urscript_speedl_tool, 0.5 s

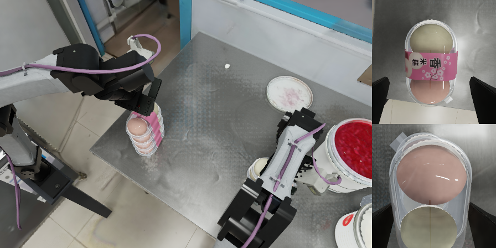R 279 714 222, 26 92 -30, -69 -4 -72, 77. L -138 564 393, 25 79 56, 91 1 -42, 87. Camera 823, 0 87 49, 100 0 0

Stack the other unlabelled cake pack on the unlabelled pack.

speedl(in_tool([0.000, -0.001, 0.000, -0.01, 0.00, 0.00]), a=5) # right
rq_move(44) # right
speedl(in_tool([0.000, 0.000, 0.000, 0.00, 0.00, 0.00]), a=5) # left
rq_move(0) # left
